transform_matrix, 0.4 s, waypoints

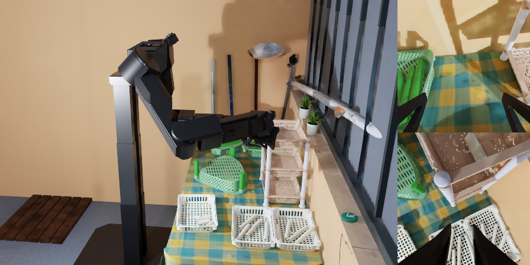R 627 -189 302, 30 47 -83, 90 -42 9, 27. L 601 263 155, 84 8 -54, 1 -99 -14, 99. Base. Camera 527 -1745 921, -11 93 -34, 99 12 0
right matrix: 0.309 0.904 0.295 0.627 0.778 -0.419 0.468 -0.189 0.547 0.085 -0.833 0.302; gripper: 0.027
left matrix: 0.545 0.008 0.838 0.601 -0.111 -0.990 0.082 0.263 0.831 -0.137 -0.539 0.155; gripper: 0.099
base: 0.000 0.000 0.000

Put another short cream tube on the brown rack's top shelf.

right matrix: 0.307 0.898 0.315 0.558 0.848 -0.409 0.337 -0.229 0.432 0.163 -0.887 0.185
left matrix: 0.545 0.008 0.839 0.601 -0.110 -0.991 0.081 0.263 0.831 -0.137 -0.539 0.155
